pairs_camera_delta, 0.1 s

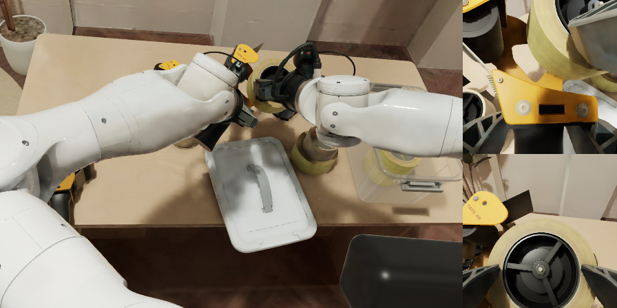R 98 -150 864, -29 -32 90, 96 -12 26, 85. L -2 -96 883, 19 0 98, 82 55 -16, 46. Camera 853, 17 -56 -81

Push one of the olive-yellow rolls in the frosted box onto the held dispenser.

R: position x=+5 y=+1 z=+3 rotation rx=-0.4 ry=-1.5 rz=+0.3 grip=+1 | L: position x=+0 y=+0 z=+0 rotation rx=+0.0 ry=+0.0 rz=+0.0 grip=-45
